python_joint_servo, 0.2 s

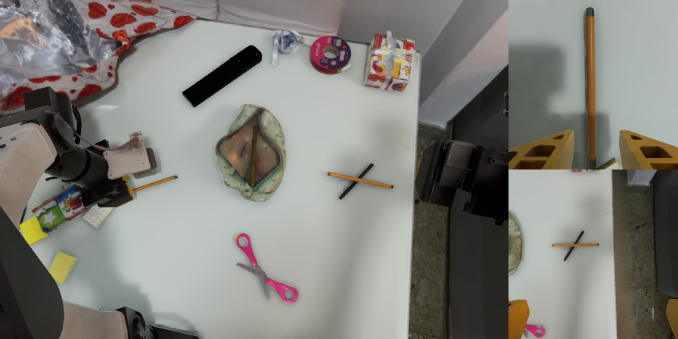R joints -12 76 99 -82 -6 -10, 278 -223 322, 51 -1 -86, -1 -100 0, 94. L joints 30 97 59 -54 16 89, 264 279 50, 12 -24 -96, -86 -51 2, 29. Camera 97 -1 701, 35 7 -93, 19 -98 0
right.servo_j([-0.209, 1.325, 1.723, -1.439, -0.099, -0.172])
right.gripper.move(0.094)
left.servo_j([0.518, 1.690, 1.035, -0.941, 0.277, 1.554])
left.gripper.move(0.029)

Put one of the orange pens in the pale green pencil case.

left.servo_j([0.518, 1.693, 1.042, -0.940, 0.280, 1.552])
